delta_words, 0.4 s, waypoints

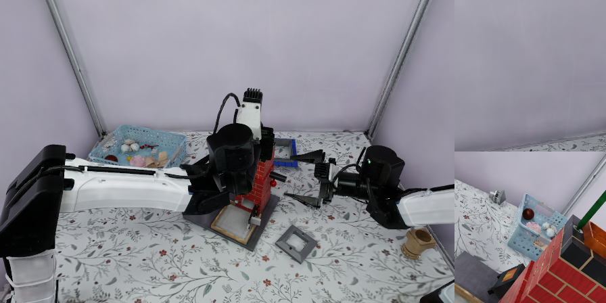R 158 465 461, -95 6 29, 21 -55 81, 91. L 60 332 510, 24 -9 97, 97 1 -24, 5. Camera 678, 0 64 77, 100 1 0

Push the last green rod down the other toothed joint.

R right 0 cw 1 open 1 L down 11 tipaway 0 close 5
